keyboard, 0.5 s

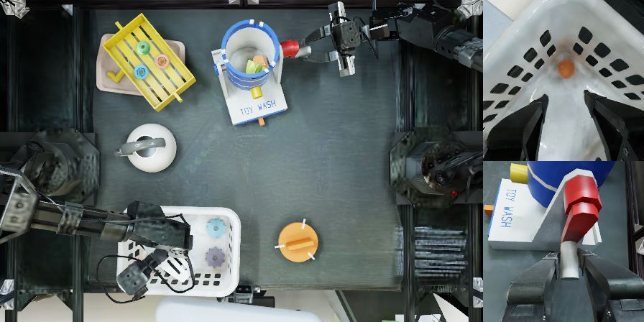R 146 763 260, -86 50 -10, -24 -22 95, 17. L -187 794 -213, -40 83 -38, -68 1 73, 39. Camera 870, 1 100 1, 100 -1 0

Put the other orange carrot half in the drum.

R> d1 r1 w2 x17 L> a4 f6 s3 x1
